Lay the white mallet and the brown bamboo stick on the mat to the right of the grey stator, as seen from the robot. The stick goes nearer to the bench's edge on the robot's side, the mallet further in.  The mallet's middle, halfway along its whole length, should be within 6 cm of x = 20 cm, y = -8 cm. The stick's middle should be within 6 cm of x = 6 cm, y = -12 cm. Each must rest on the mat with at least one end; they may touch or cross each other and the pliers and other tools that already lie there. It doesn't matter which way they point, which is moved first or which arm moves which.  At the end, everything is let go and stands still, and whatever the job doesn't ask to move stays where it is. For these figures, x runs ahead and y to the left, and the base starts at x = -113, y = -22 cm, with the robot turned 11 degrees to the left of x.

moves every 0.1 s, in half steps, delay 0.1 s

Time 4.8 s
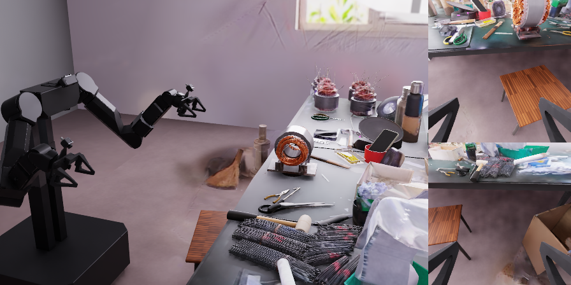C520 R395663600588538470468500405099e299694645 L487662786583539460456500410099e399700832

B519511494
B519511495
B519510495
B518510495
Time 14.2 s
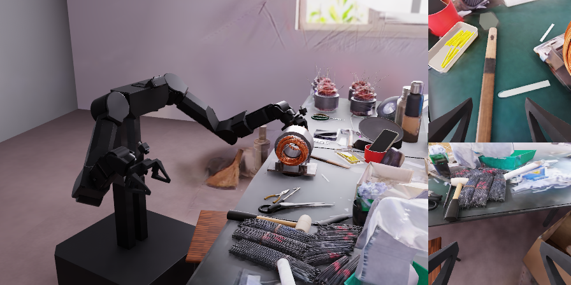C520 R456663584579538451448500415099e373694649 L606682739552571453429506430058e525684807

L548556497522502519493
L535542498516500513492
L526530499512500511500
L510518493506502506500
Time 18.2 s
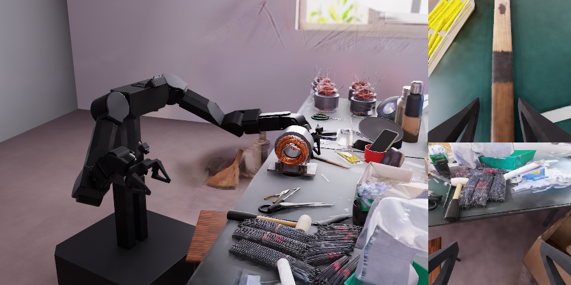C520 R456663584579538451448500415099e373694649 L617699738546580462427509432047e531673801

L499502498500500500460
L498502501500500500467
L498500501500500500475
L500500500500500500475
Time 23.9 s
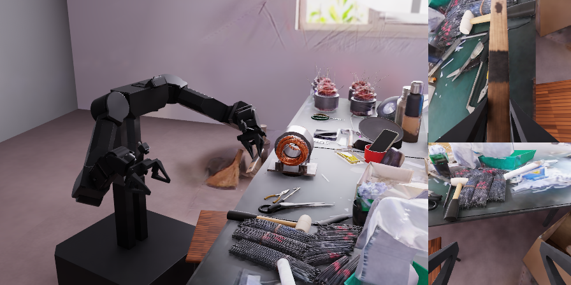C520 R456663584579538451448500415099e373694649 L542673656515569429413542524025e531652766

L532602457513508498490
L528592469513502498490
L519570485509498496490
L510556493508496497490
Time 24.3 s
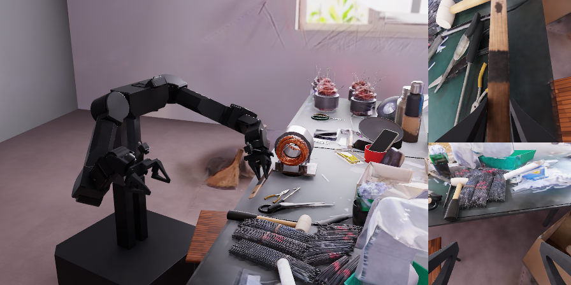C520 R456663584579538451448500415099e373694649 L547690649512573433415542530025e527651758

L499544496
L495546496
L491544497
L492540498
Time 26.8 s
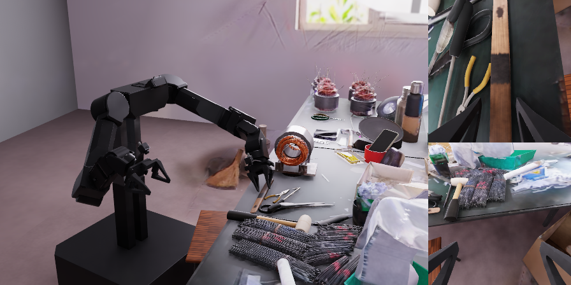C520 R456663584579538451448500415099e373694649 L547697649514575436415542531042e526653756

L458434509495502503500
L445414518493502504500
L425418528490502507500
L407440533489502509500
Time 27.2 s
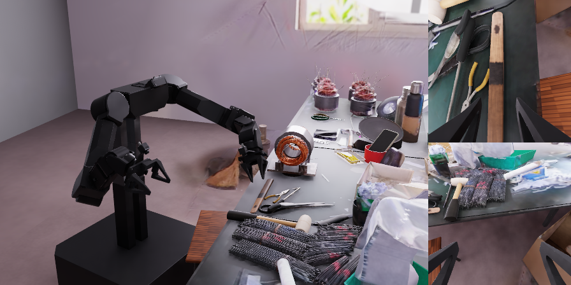C520 R456663584579538451448500415099e373694649 L538684652514575436413540527042e527655759

L386456535491506511500
L385452536491504511500
L389446538488502511500e492554520
L388448541488502511500e488548515
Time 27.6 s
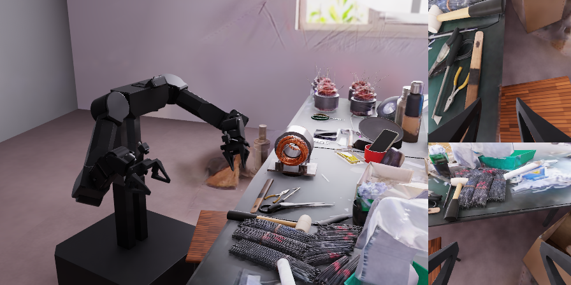C520 R456663584579538451448500415099e373694649 L518677658510574433409534524042e527663764

L387450540488502511500
L383448537487504509500
L397450533487504509500
L404458526488506508500e498494489
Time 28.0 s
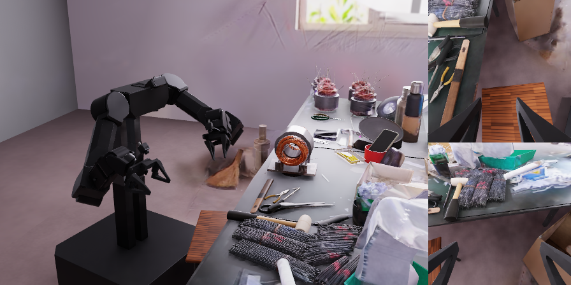C520 R456663584579538451448500415099e373694649 L500670666506571430406528520042e525669765

L433468518492504506500e509474496
L450478519496506498500
L481482515
L491488508e508486504
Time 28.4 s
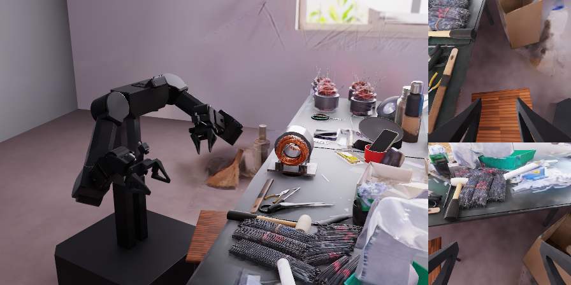C520 R456663584579538451448500415099e373694649 L490666668503569427405525520042e525668763

L499494506e508486504
L502494506
L504494507
L504492507
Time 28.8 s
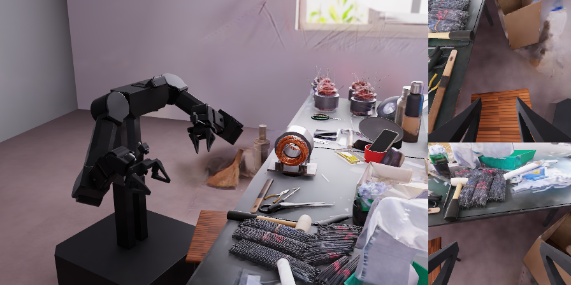C520 R456663584579538451448500415099e373694649 L489666668503568427405525520042e525668763

L503494505
L502496503
hold
hold
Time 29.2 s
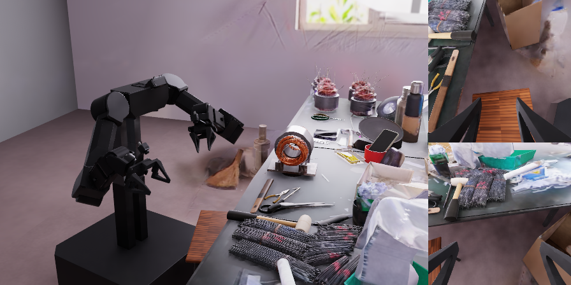C520 R456663584579538451448500415099e374694649 L490665668503568427405526520042e526667764

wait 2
B502498505
B504494511
B505491516
B506488519
B507487520
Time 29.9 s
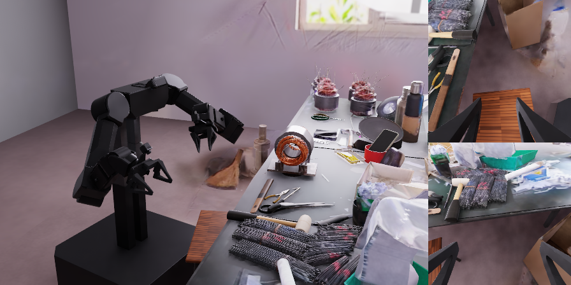C520 R460663584580538453449500414099e376694647 L491665669505568427405526518042e526667765

B507487520
B507487520
B507487520
B507487520
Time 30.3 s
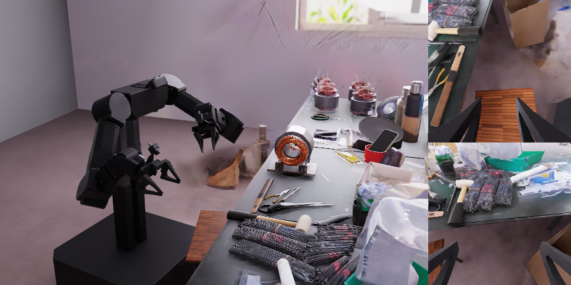C520 R467663583582538456453500412099e380694643 L495665669508568427404526514042e525667766

B507487520
B507487520
B507487520
B507487520
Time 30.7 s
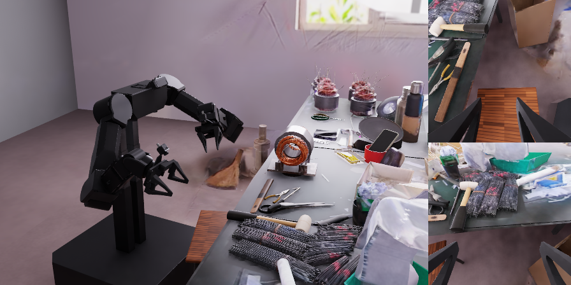C520 R474663582583538459456500410099e385694639 L499665670511568428404526510042e525667768

B507487520
B507487520
B507487520
B507487520
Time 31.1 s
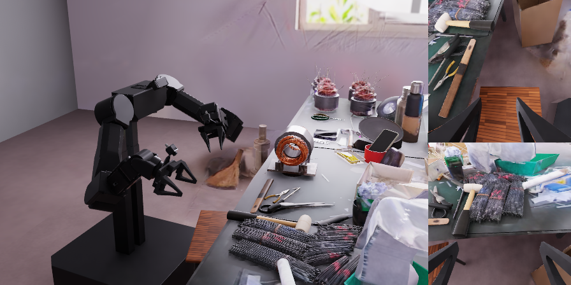C520 R481663582585538463460500408099e390694635 L502665670513568428404526507042e525667770

B507487520
B507487520
B507487520
B507487520
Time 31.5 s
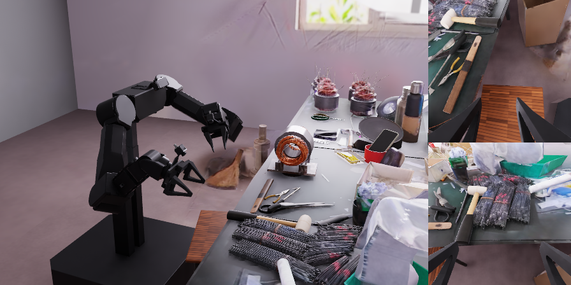C520 R488663582586538466464500407099e395694631 L506665671516568429403526503042e525667771

B507487520
B507487521
B507487520
B507487520
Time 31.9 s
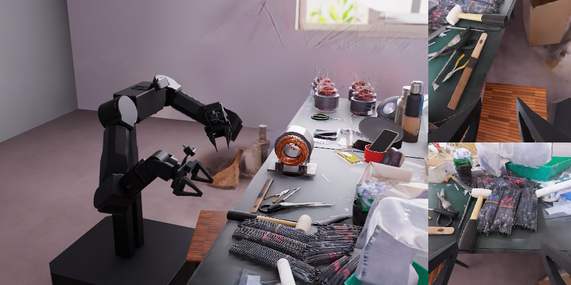C520 R495663583588538470467500405099e400694628 L510665672519568429403526499042e524667773

B507487520
B507487520
B507487520
B506487520
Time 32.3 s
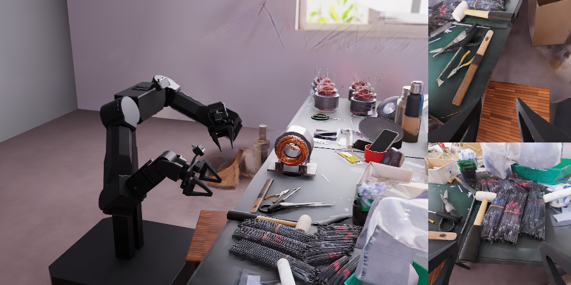C520 R503663583589538473471500404099e406694624 L513665673522568430404526495042e524667774

B506487520
B506487520
B507487520
B507487520
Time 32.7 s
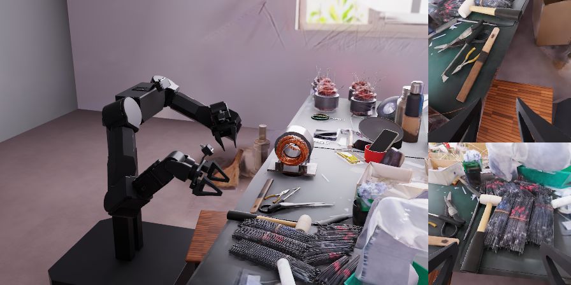C520 R509663584590538477475500403099e411694621 L517665674525568431404526491042e523667776

B507487520
B507487520
B507487520
B507487520
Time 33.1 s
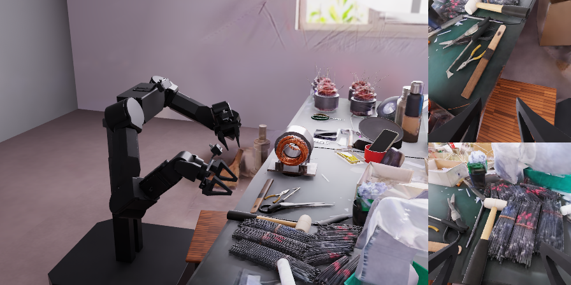C520 R517663585590538480479500402099e417694619 L520665676527568432404526487042e522667778

B507486520
B507486520
B506486520
B506487520
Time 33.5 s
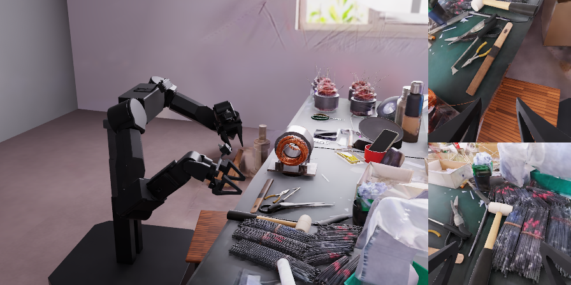C520 R524663586591538484483500401099e423694616 L524665677530568433405526484042e522667779

B506487520
B505490515
B504493509
hold
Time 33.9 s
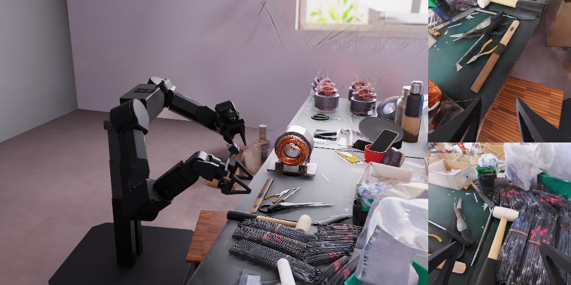C520 R530663588592538487486500401099e427694614 L526665678532568434405526480042e521667780

hold
hold
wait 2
R511510496501502506493
R525520494502506514493
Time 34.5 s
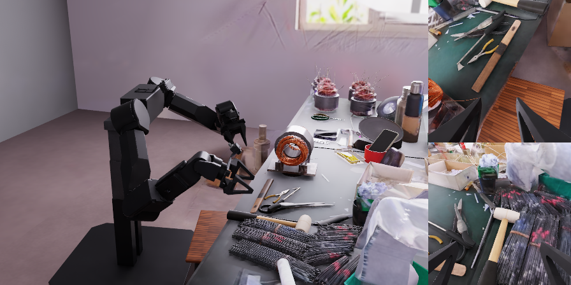C520 R530663588591539487486500401096e430693613 L527665678533568434406526480042e521667780

R547538490504512524482
R561546489505514528486
R568554492509512531478
R570562496512512532486
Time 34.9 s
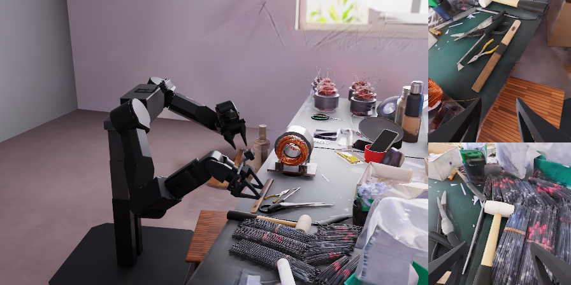C520 R539671584580555478475498403070e438689612 L527665678533568434406526480042e521667780

R572562495511514530479
R573564497513514530487
R563558499515510528484e565458503
R553550501512510524492e557458500
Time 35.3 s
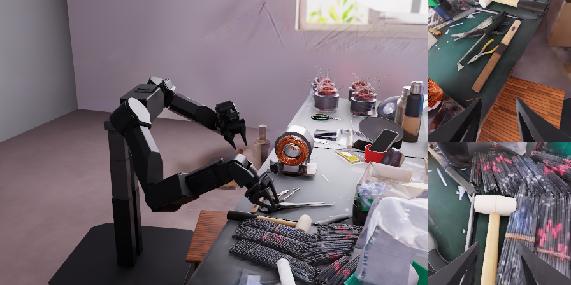C520 R552681582565572476466500406043e451684613 L527665678533568434406526480042e521667780

R533536494507508519491
R526526497506506513500
R519518505503502508500
R512510510
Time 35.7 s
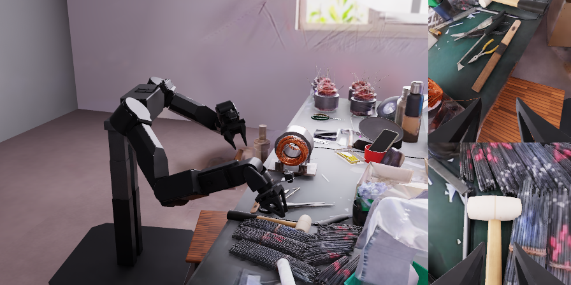C520 R556686580557578476461500408034e458679613 L527665678533568434406526480042e521667780

R505504507
R507502507
R507502507
R505502507
R505500507
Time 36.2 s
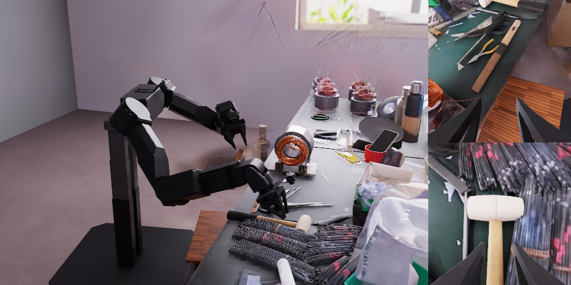C520 R556687581557579476461499408034e459679614 L527665678533568434406526480042e521667780

R505498505
hold
hold
hold
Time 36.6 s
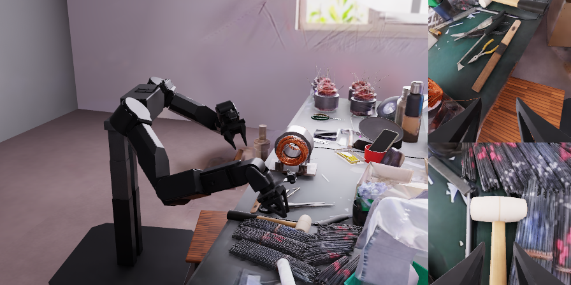C520 R557687581557579476462499408034e459679614 L527665678533568434406526480042e521667780

hold
R500512502
R501524504502502500500
R499536506
R497542507502502502500
R492550501
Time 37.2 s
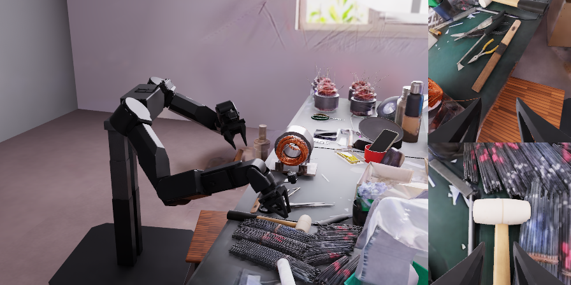C520 R558689582558577475461500408034e459680615 L527665678533568434406526480042e521667780

R492546499
R492534499
R494526499
R494520499e491498494
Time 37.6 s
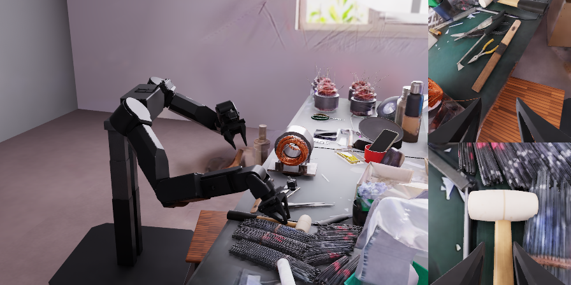C520 R558694583558578476461500408034e459681615 L527665678533568434406526480042e521667780

R494516499e491498494
R489512496
R488510492
R488510492
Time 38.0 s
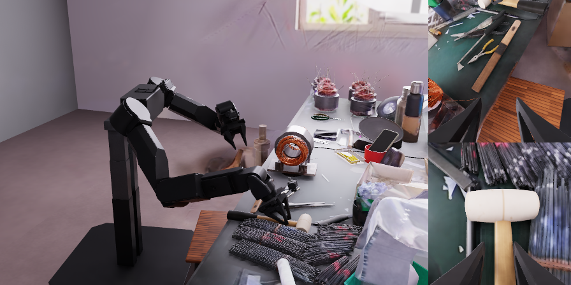C520 R559695584558578476461501408034e459682615 L527665678533568434406526480042e521667780

R488510492
R488508492
R492502491
R495496493
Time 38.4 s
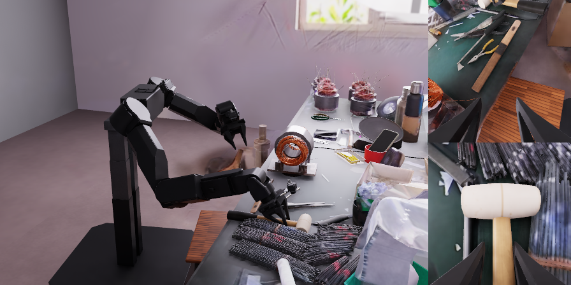C520 R558697583557579476460501408034e458682615 L527665678533568434406526480042e521667780

R497494494
R500496498
hold
hold
R500496500500500500466
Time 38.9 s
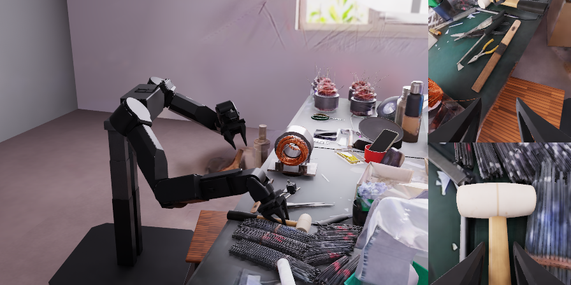C520 R558696583557579476460501408034e458682615 L527665678533568434406526480042e521667780

R500498500500500500466
R500498500500500500478
R500498500500500500478
R500498500500500500478
R500480500
R500462500
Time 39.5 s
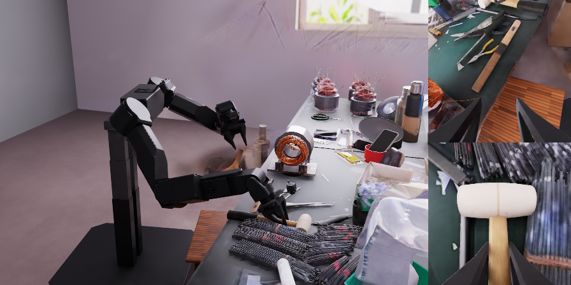C520 R557696583556579476460501408023e458681615 L527665678533568434406526480042e521667780

R502436500
R506408499
R514414498496500490490
R514436498494500489490
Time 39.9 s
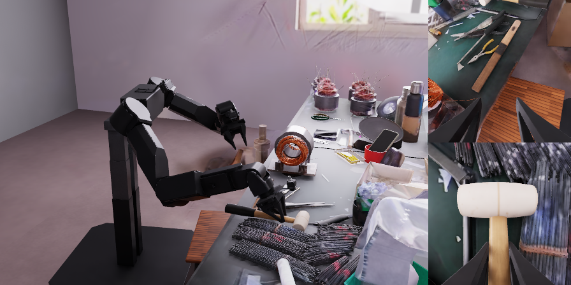C520 R556688583554581477460501408023e459679614 L527665678533568434406526480042e521667780

R506470501497500494490
R505480503
R504480501
R506478501497498494490
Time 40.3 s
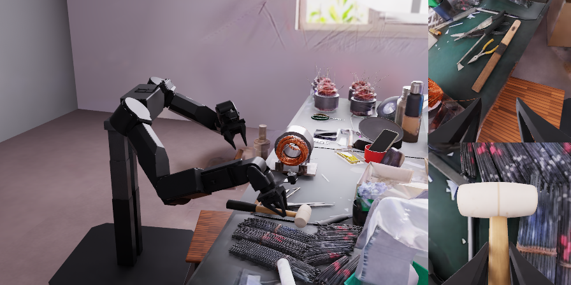C520 R557687583554581477460501409023e460678613 L527665678533568434406526480042e521667780

R506482501
R502484500
R502488500
R502490500
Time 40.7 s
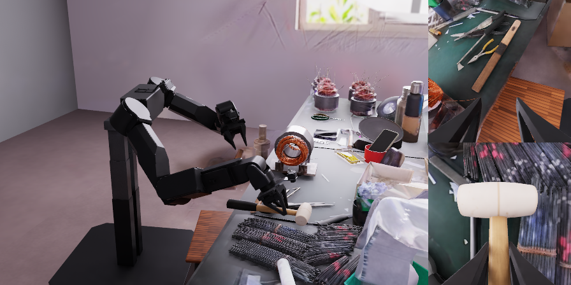C520 R557686583556580476460500408023e460678613 L527665678533568434406526480042e521667780

R502494500
R500496498
hold
hold
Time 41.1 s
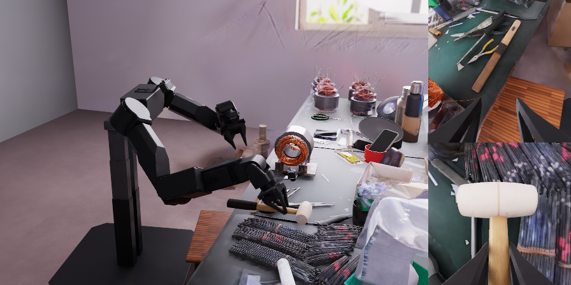C520 R557685583556579476460500408023e460677613 L527665678533568434406526480042e521667780

hold
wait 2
R513488516
R524478530
R548464565500494500490
